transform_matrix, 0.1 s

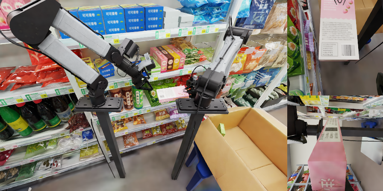R 135 -185 -39, -14 99 -9, 8 -8 -99, 18. L 124 3 36, 11 -72 -69, -99 -16 1, 98. Camera -426 0 419, 76 4 -65, 4 -100 -2
right matrix: 0.987 0.076 -0.141 0.135 0.147 -0.081 0.986 -0.185 0.063 -0.994 -0.091 -0.039; gripper: 0.018
left matrix: 0.115 -0.988 0.108 0.124 -0.677 -0.157 -0.719 0.003 0.727 0.009 -0.687 0.036; gripper: 0.098

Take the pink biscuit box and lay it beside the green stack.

right matrix: 0.994 0.001 -0.107 0.138 0.107 -0.006 0.994 -0.178 0.000 -1.000 -0.006 -0.016; gripper: 0.012
left matrix: 0.078 -0.994 0.081 0.120 -0.650 -0.112 -0.752 -0.002 0.756 0.006 -0.655 0.040
